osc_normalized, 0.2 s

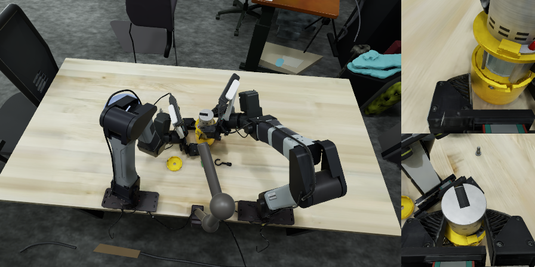R 300 -1 131, 27 81 -53, 95 -33 -2, 56. L 294 3 22, 33 -88 -34, -93 -36 2, 84. Camera -170 -8 846, 50 3 -87, 9 -100 2

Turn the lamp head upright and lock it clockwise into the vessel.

[0.002, 0.001, 0.002, 0.000, 0.000, 0.000, 0.67, 0.010, 0.007, 0.004, 0.005, 0.003, 0.012, -0.57]
